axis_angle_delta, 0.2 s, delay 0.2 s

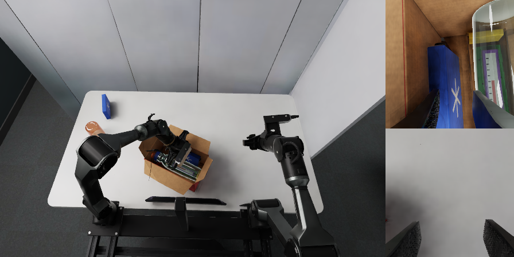R 228 -290 263, 55 3 -83, 7 -100 1, 60. L 236 -5 93, -9 -47 -88, -89 43 -14, 30. Camera -158 -40 978, 51 1 -86, 2 -100 0

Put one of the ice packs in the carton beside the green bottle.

right position: 0.0 0.0 0.0; rotation: -0.99 0.10 0.01 0.1; gripper: 6.0
left position: 0.1 0.0 4.9; rotation: -0.77 -0.63 0.11 2.5; gripper: 2.9
